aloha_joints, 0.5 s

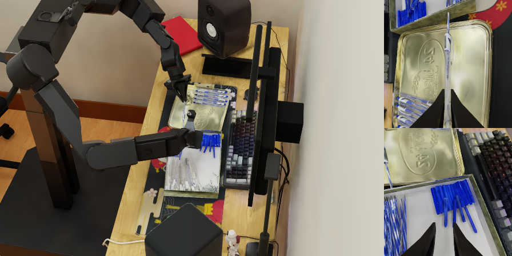R joints -44 19 44 -62 -17 53 29, 530 -56 63, 26 62 -74, 96 -16 21, 23. L joints 42 -45 -66 93 19 -32 -32, 436 156 59, 39 -43 -81, -91 -5 -41, 8. Camera 788 -1496 1726, -13 66 -74, 98 19 0
[0.727, -0.788, -1.153, 1.627, 0.339, -0.558, -0.554, 0.08, -0.761, 0.340, 0.762, -1.074, -0.305, 0.934, 0.501, 0.23]

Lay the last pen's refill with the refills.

[0.705, -0.808, -1.144, 1.609, 0.324, -0.545, -0.435, 0.00, -0.736, 0.367, 0.761, -1.149, -0.293, 0.928, 0.496, 0.24]
